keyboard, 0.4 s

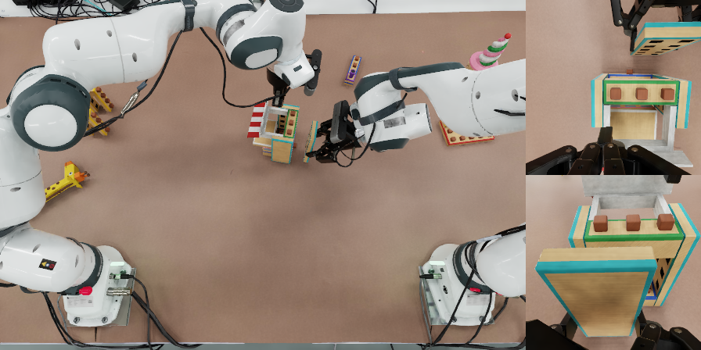R 137 943 453, -72 69 12, 18 1 98, 64. L 37 838 544, 0 100 -2, -19 -2 -98, 1. Camera 1038, -1 94 35, 100 1 0

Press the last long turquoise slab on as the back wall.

R> a8 f6 w2 x41 L> a1 x1
